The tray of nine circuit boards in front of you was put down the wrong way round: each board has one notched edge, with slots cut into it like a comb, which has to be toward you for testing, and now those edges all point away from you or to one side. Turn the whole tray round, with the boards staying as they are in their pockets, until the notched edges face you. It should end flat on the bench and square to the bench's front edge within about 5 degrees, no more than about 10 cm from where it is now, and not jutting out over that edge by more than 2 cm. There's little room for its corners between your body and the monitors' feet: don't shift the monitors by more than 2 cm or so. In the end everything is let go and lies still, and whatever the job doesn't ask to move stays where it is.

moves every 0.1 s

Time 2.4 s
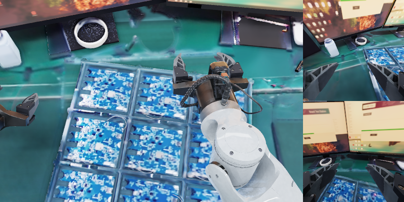C564 R529650351490530595599508508079e579653228 L429661338518559579597502476079e445656221

R483526475491505503500e506498501
R486529472490505502500e506498500
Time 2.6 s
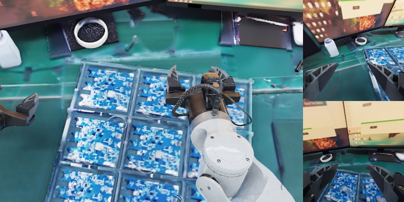C564 R526655346493536593599510503079e580653229 L429661338518559579597502476079e445656221

R488531470489505501500e506498500
R490531468488505501500e505498500
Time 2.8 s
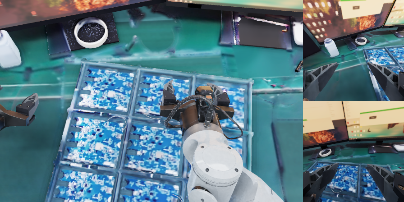C564 R525662339497544590599511498079e581652229 L429661338518559579597502476079e445656221

R492530467488504500500e505498500
R495529466489504498500e505498499
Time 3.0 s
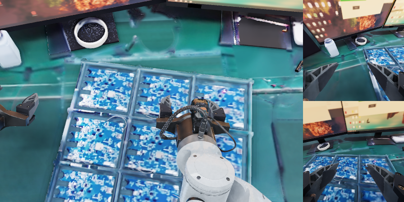C564 R524668333501552585599510493079e582652228 L429661338518559579597502476079e445656221

R498527466489504497500e505498500
R498525467489503497500e504498500
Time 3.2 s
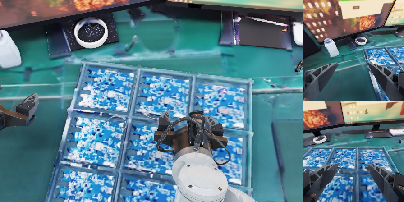C564 R524674325505559581599507489079e583652228 L429661338518559579597502476079e445656221

R500521471491502497500e504498500
R501519473492502497500e504499500
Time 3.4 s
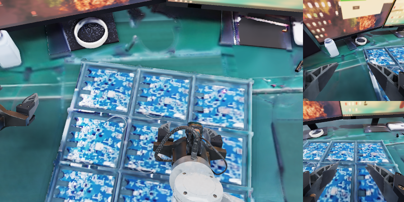C564 R524678320507564577599504487079e584651228 L429661338518559579597502476079e445656221

R502516476492502497500e503499500
R501512480494501498500e501499500
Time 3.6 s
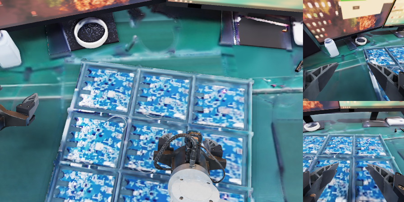C564 R525682315510567573599502485079e584651228 L429661338518559579597502476079e445656221

R501507487496501499500e501499500
R500505492e501500500
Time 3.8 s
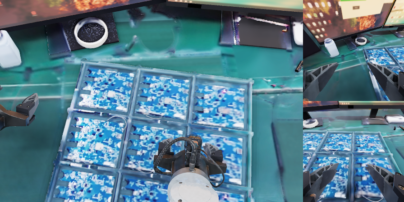C564 R525683313511569571599501485079e585651228 L429661338518559579597502476079e445656221

R500502496e500500500
hold
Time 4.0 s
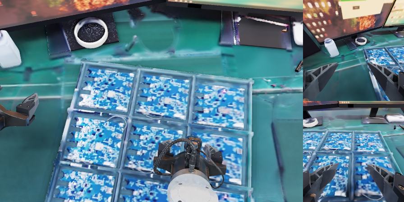C564 R525683312511569571599501485079e585651228 L429661338518559579597502476079e445656221

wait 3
L504499502500501500500e500500501
L514497508502505499500e498500505
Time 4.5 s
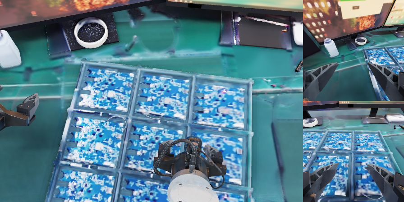C564 R525683312511569571599501485079e585651228 L430661339519559579597502475079e445656221

L530493515504510499500e497499510
L546489521505514498500e495499515
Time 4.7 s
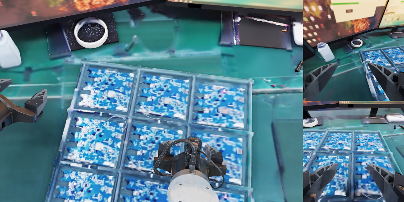C564 R525683312511569571599501485079e585651228 L437660342526556578594502467079e445656223

L561485525506519498500e493498521
L572483525507523498500e492496525
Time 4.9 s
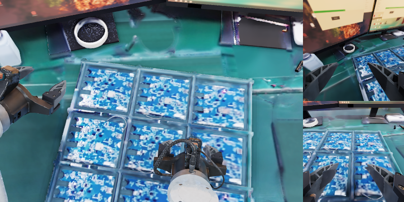C564 R525683312511569571599501485079e585651228 L450657347538552577589502454079e443655228

L582481521507525498500e491495528
L589482515507527498500e490493530
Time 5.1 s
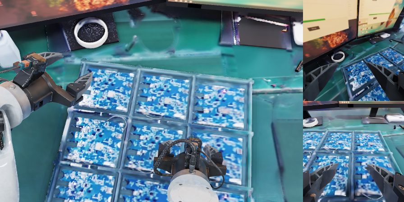C564 R525683312511569571599501485079e585651228 L467653351553547571579503439079e441654233

L592484507508530499500e489491533
L592489498507531500500e488488534
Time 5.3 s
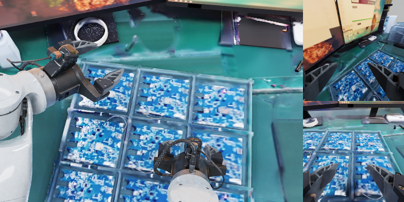C564 R525683312511569571599501485079e585651228 L485649352567543560564507424079e439652239

L588494489505530501500e488486535
L582501482504529502500e488484535
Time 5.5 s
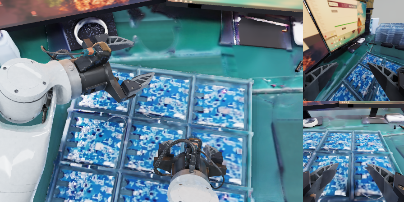C564 R525683312511569571599501485079e585651228 L503648349579541546547510412079e437649246

L572509476503528503500e487481534
L560517472501527504500e487479533
